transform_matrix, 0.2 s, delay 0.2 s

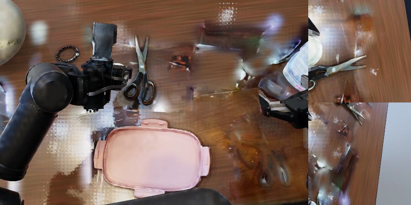R 362 -336 188, 79 20 -57, 24 -97 1, 107. L 509 41 111, 54 -18 -82, -31 -95 0, 48. Camera 140 -23 851, 33 -3 -94, -16 -99 -3
right matrix: 0.556 0.245 0.795 0.362 0.145 -0.970 0.197 -0.336 0.819 0.006 -0.574 0.188; gripper: 0.107
left matrix: 0.779 -0.314 0.542 0.509 -0.258 -0.949 -0.179 0.041 0.571 0.000 -0.821 0.111; gripper: 0.048

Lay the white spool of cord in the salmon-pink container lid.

left matrix: 0.755 -0.362 0.547 0.477 -0.314 -0.932 -0.183 0.021 0.576 -0.034 -0.817 0.096; gripper: 0.025
